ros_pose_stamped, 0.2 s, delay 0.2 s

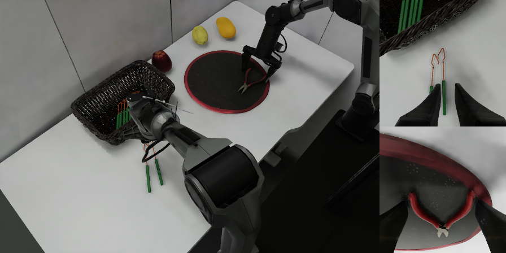R 354 -261 20, -5 34 -94, -99 -12 1, 87. L 361 208 126, 26 -19 -95, -52 -85 3, 17. Camera -14 451 839, 38 -39 -84, -71 -71 1
right_pose: {position: {x: 0.3540, y: -0.2614, z: 0.0199}, orientation: {x: -0.736, y: 0.654, z: 0.134, w: 0.111}}
right_gripper: {position: 0.0873}
left_pose: {position: {x: 0.3614, y: 0.2082, z: 0.1261}, orientation: {x: 0.950, y: -0.264, z: 0.155, w: 0.057}}
left_gripper: {position: 0.0170}

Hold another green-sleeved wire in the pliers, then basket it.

right_gripper: {position: 0.0883}
left_pose: {position: {x: 0.3479, y: 0.2196, z: 0.0692}, orientation: {x: 0.954, y: -0.252, z: 0.157, w: 0.048}}
left_gripper: {position: 0.0158}
